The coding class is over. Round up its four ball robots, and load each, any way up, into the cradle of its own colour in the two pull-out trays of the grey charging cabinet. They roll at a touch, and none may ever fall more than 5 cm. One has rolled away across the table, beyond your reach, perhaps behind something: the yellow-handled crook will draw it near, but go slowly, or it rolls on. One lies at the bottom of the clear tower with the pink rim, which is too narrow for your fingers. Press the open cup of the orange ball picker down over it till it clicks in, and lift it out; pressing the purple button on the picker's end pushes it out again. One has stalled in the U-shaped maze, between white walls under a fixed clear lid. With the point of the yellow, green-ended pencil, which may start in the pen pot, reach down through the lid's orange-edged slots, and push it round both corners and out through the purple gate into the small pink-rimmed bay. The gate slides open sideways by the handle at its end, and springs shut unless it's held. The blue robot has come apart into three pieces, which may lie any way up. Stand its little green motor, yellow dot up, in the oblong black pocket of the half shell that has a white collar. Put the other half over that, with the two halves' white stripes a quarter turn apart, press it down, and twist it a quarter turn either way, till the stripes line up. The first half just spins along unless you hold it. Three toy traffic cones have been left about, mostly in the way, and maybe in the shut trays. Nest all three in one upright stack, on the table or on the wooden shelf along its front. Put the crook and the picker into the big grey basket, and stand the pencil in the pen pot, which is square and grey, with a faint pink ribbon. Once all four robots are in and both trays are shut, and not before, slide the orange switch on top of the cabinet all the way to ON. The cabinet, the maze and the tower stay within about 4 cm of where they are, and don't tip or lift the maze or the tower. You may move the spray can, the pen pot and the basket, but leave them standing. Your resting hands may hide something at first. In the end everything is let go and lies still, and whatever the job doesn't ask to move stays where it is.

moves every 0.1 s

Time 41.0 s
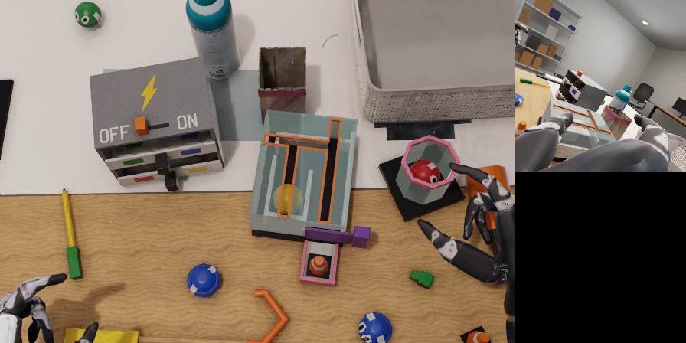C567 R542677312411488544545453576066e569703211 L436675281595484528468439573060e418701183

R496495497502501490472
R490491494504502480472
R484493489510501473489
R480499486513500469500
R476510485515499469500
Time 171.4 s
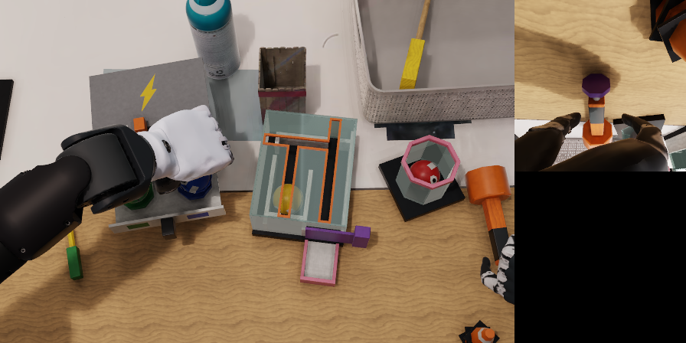C567 R569708301494582557400499490045e621640233 L468690326481596481587526542043e408644272

R504499501 L498502500
R504500501
R504500501
R504500501
R503500500 L498501500
R503500500
hold
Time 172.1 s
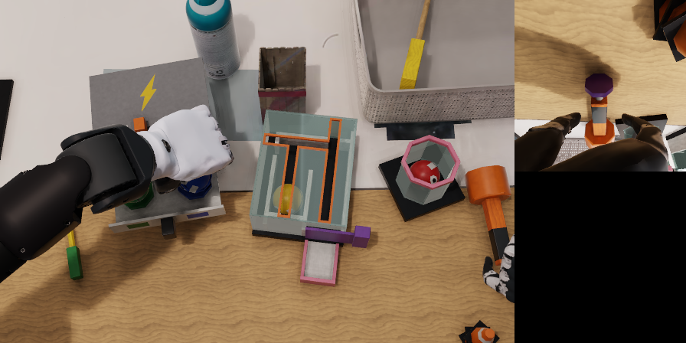C567 R570708301494582557400499491045e621640233 L468690326481596481587525542043e408644272

hold
hold
hold
R499507504 L500501500500500500522
R498514509500499499500 L500501500500499500522
R496518511 L500500500500500500513
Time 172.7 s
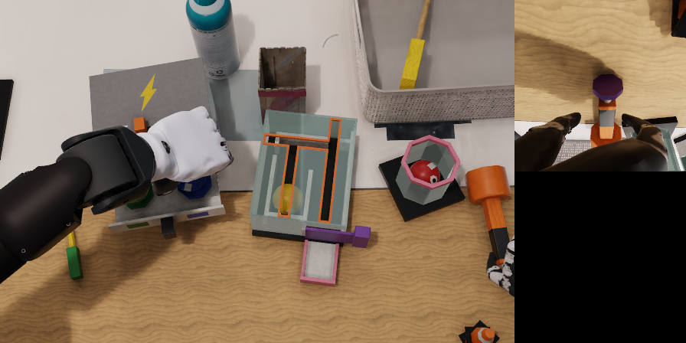C567 R572710304496582557400500493045e620642234 L467691326481596480587526543052e408644272

R493519510 L501498500500500500505e499491502
R494513507 L502497501e499489502
R495508504 L501496501
R496504501 L503489502
R497502500 L502486502
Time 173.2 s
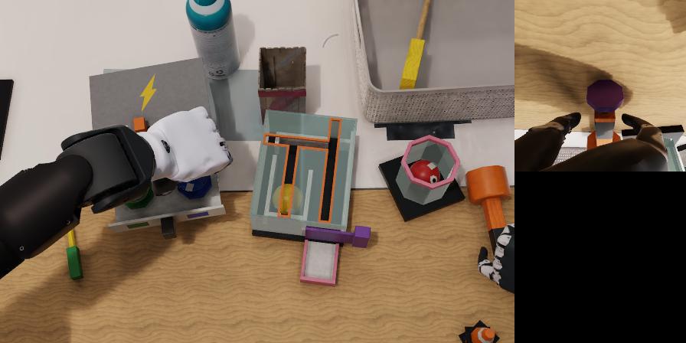C567 R571715306496582557400500492045e618646237 L467690326480596479586527543053e408642273

R497501499 L502484502
R497501499 L501486502e499482503
R497501499 L501489501e499482503
R498501500 L500491502
L501491502
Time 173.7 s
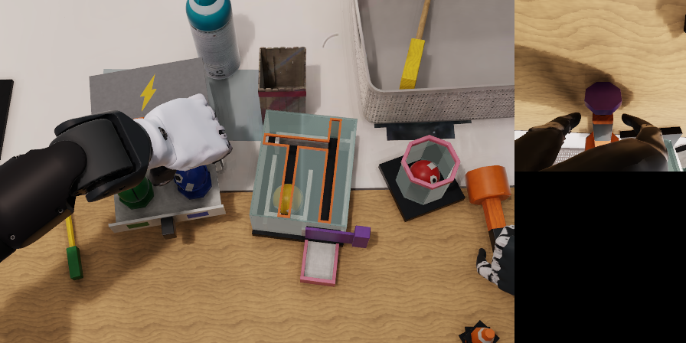C567 R571715306495582556400500491045e618646237 L467684327480596480586527543053e408636274

L501492501
L501492500
L501495500
R500500500500500500465 Le499489501
R500500500500500500465 Le499491500
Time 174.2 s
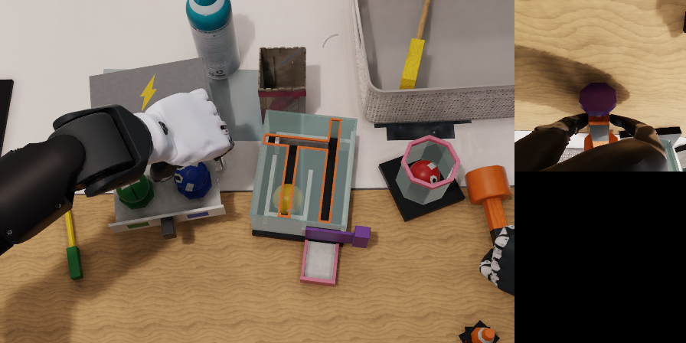C567 R570715306495582557400500491019e617646237 L468681327480596480587527542053e409634275

R500500500500500500490
R500500500500500500494
R500500500500500500494
R500500500500500500494
hold
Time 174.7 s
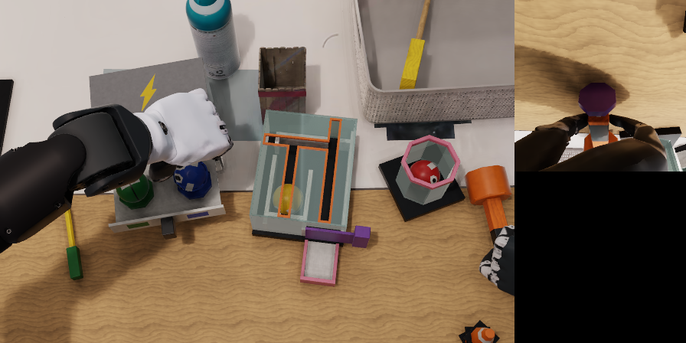C567 R570715306495582557400500491018e617646237 L468681327480596480586527543053e408633275

hold
hold
hold
R495494500496507500490 L497501493509505502460
R491488500491514500490 L494502486518509503460
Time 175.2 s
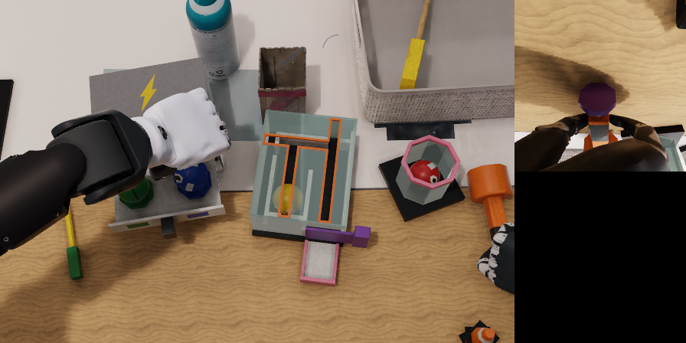C567 R569714306499584554400499499018e618646237 L468680327478597490588524542028e406633273

R489484497487515500490 L492504472524513505471
R491483495487513500490 L490508463527514507493
R493483497488513501490 L492512454527514508500
R495483499488514501490e499480509 L493517450527513509500
R495484500487514502490e497479512 L493529451526511510500
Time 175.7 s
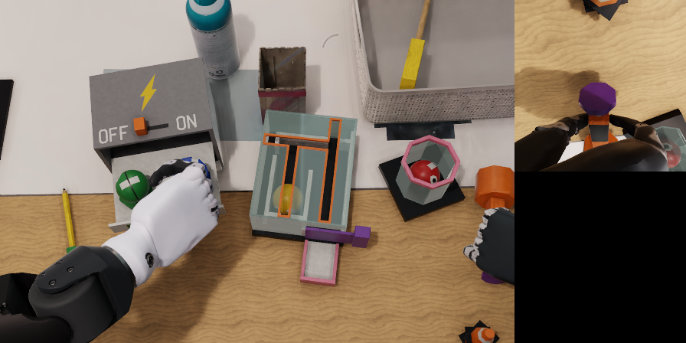C567 R565708305507595531403498526018e618640239 L464681313470582549594515532005e392641260

R495484503488513502490 L491542454525509510500e484559459
R496483507489513503490 L491549468517506508500e491559460
R496484508488514504490 L490553479509502506500
R494484510488514505490 L492536492503500504500
R491484512489513505490e491488516 L497522497
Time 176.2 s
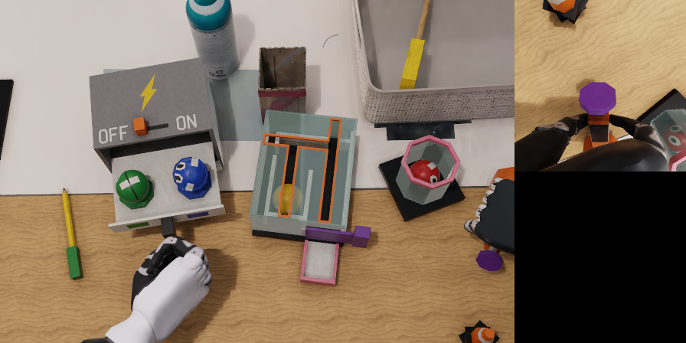C567 R564702307504600506414500551018e616635243 L459697303466563570594518529005e388660247

R490484514490513506490e490488516 L499506508e502511493
R490484516490513506490 L499500515e503510495
R492483516490513508490 L497500519
R494483516491514509490 L496501521
R496479516491514509490 L496501524
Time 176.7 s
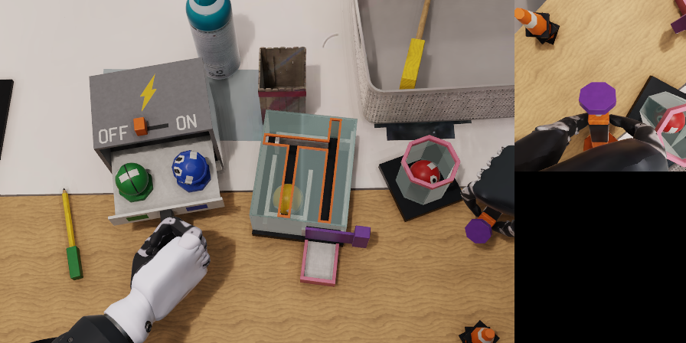C567 R561696312490599486428502570018e612632249 L458698311467564570594517529005e389662247

R497474517491513510490 L496499526
R499466519492513511490 L496499526e506504505
R501462518492513511490 L495499526e506505505
R503459517493513512490 L495499525
R505457517494513512490 L495501524
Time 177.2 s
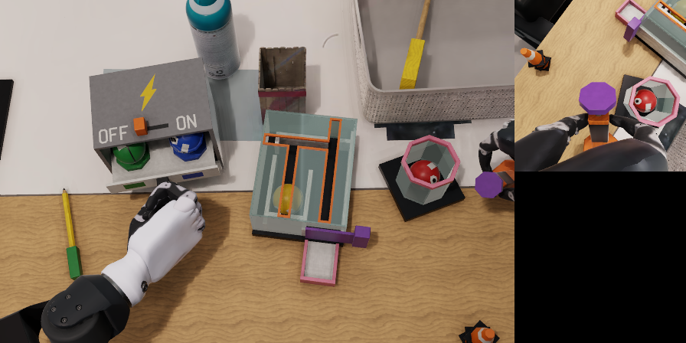C567 R561682319466591475446503584018e610629252 L456698322467564570594516529005e391662250

R508457515494513513490 L497501520
R509457515494513513490 L497500516
R503460516494513514490 L498500514
R495463516495512515490 L498500514
R478471515496511515490 L499500509
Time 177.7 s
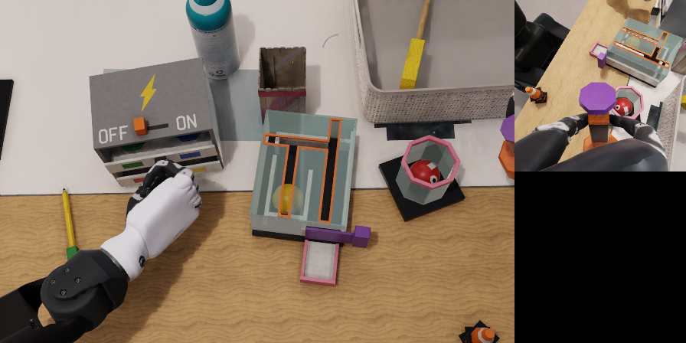C567 R562665326439576476467503594018e609626253 L455698329467563570594517530005e393661252

R465478515496510515490 L500500504
R458488512496509516490 L502503488501501500529
R456495511496509517490 L504506475503501500529
R469501508496509518490e493524505 L504517482508505498516
R481506504496508518490e498526500 L501530494511509497500
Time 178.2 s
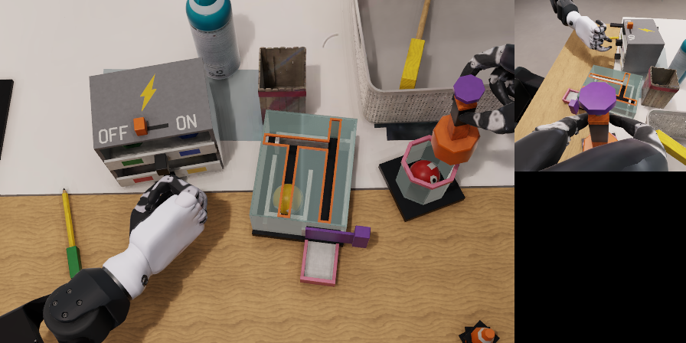C567 R546659333417554486484501599018e605631257 L457699325473556578596511525026e393665249

R493513501497505511490 L495535503510508497500e511538477
R500519499498502502490 L497534503508506497500e516540479
R500513500 L497526502505503497500
R498507500 L497520501503502498500
R499502500 L499510501e509517490
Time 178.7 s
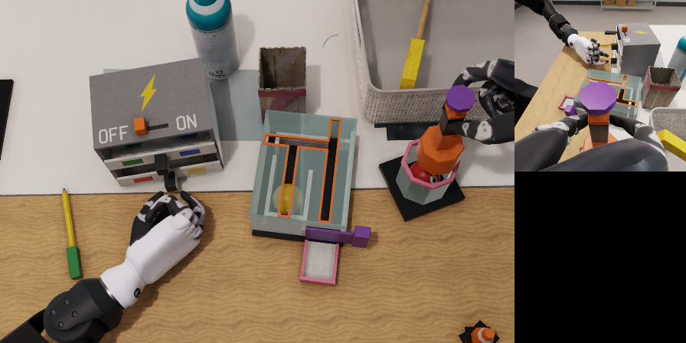C567 R545665333414550487488504599018e605636257 L456710326484547587599505516026e397677242

R499501500 L500504501e508516489
L500502500
R499499500 L501504498
L502503498e505509494
L502502499e505508494
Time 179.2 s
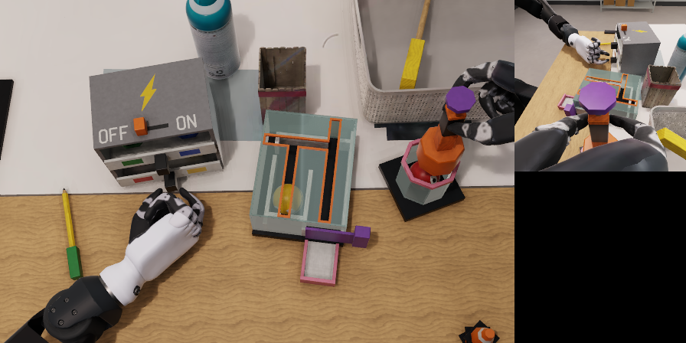C567 R545666333414550488488504599018e605636257 L456710327483546587599505516026e399681240

R499498499 L501502499
R499498499
hold
hold
hold
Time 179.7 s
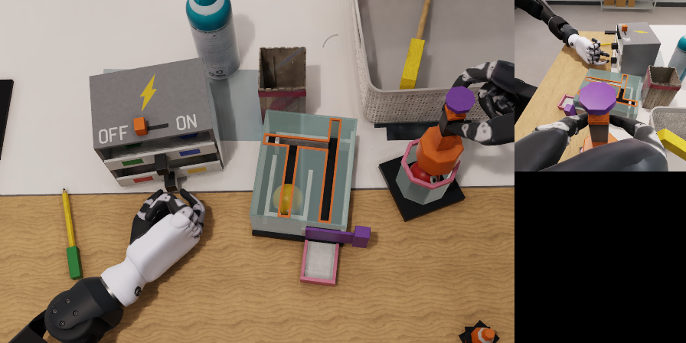C567 R545666333414549488488503599018e605637257 L456710327483547587598505517026e399682239

hold
hold
R499504500500500503490 L499502506
R497509499500500505490 L498504512
R499521498499500502490 L497507516e515510504
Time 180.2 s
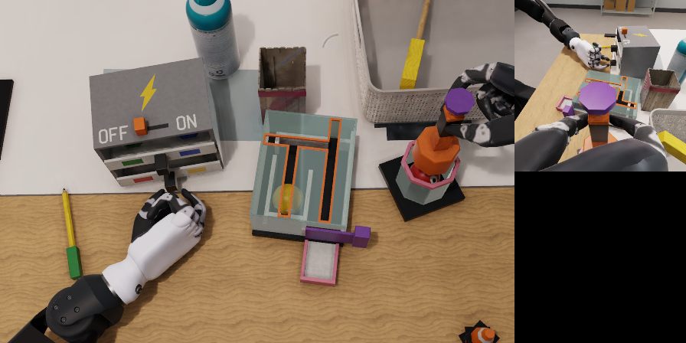C567 R544667333413547488487502599018e605639256 L456712329484547587599506515026e401683240

R499530498 L497505518e518512504
R500531499 L497504513
R499529498 L497505507
R499520498 L499502503
R499515499 L499500502501499500477e507508496
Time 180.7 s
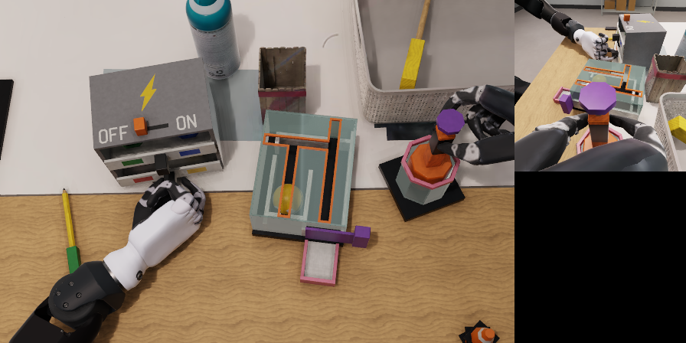C567 R544678332412547487487503599018e604644256 L455713333484546587599505516022e406686241

R500513500 L499499501501499500477e508509494
R500510500 L499501501500499499491
R499510499
R499509499
R499510499
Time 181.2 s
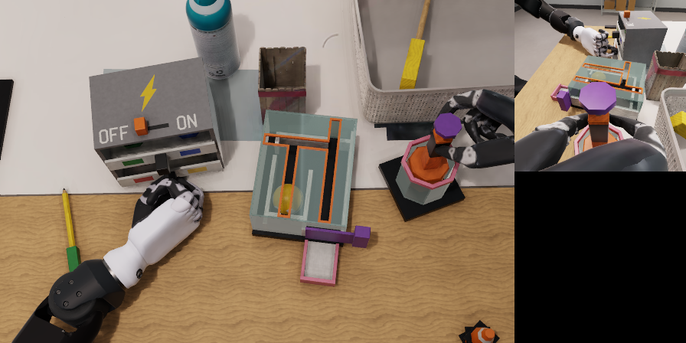C567 R544681333412546488487502599018e603646256 L455713333483546587599505516016e407687240

R500511499 Le507507495
R499513499 Le508508494
R499513499
R499510499
R499505499
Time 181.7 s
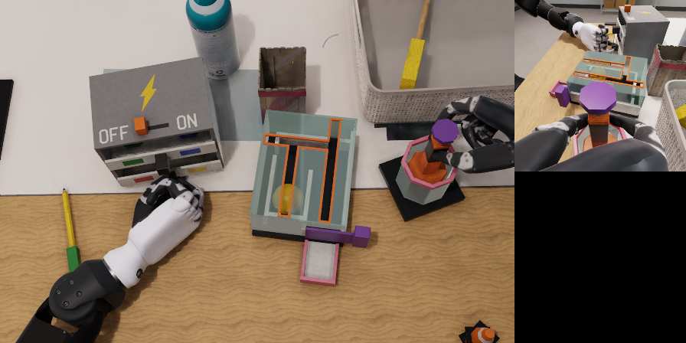C567 R544685333412546488487502599018e602648256 L455713334483546587599505516016e409689239

R499502500
hold
hold
hold
hold
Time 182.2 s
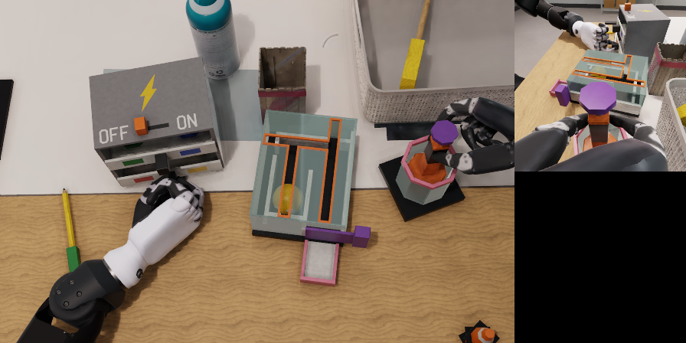C567 R544685333412546487487503599018e602648256 L455713334483546587599504516016e409690238

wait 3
R500491499 L502500489
R500483500 L503501478
R501477500 L504501471
R501472501 L505501469
R500469501 L506502469
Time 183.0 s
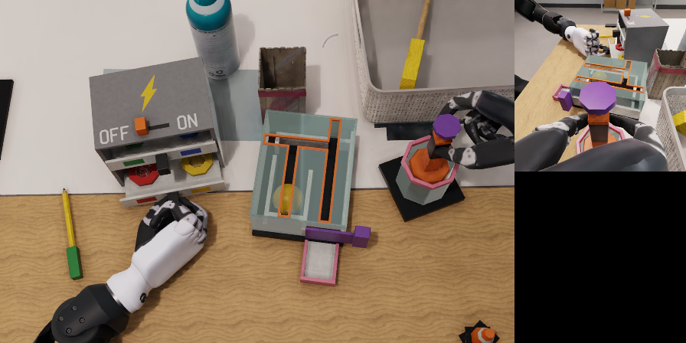C567 R544680332413547487487504599018e604645256 L457713324483546587598504517016e406691231

R500469501 L505502469
R501478501 L503502479
R501480501 L503502481
R501482500 L503501482
R501480500 L503502481
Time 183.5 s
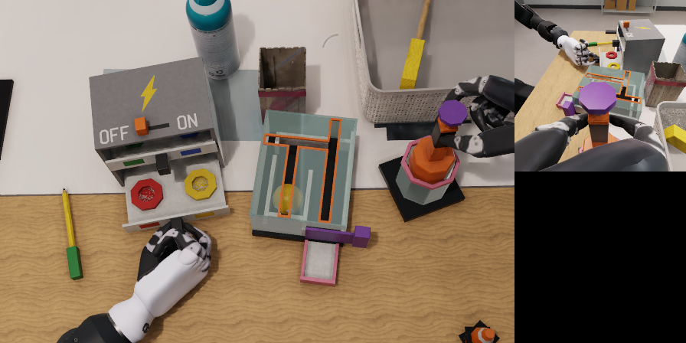C567 R544672332413547487487503599018e605641256 L458713315483546587599504517016e404693223

R501484501 L502502487
R501486501 L501502490
R501488501 L501502492
R501487501 L500502492
R501487501 L501502493
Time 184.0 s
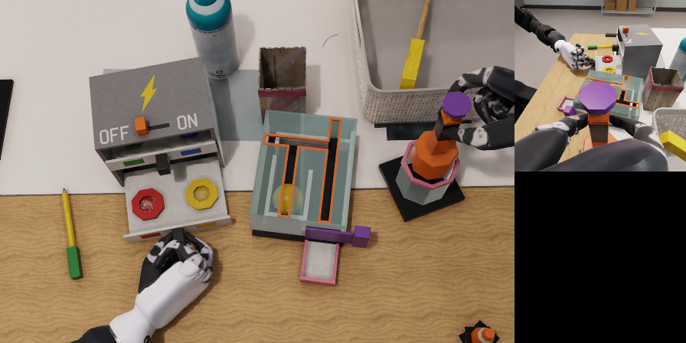C567 R544667332413547487487503599018e605638256 L459713312484546587599503517016e403693221

R501487500 L501502493
R501487500 L501501493
R501489500 L501501494
R501492501 L500502496499500500519
R501495501 L500502497499500500519
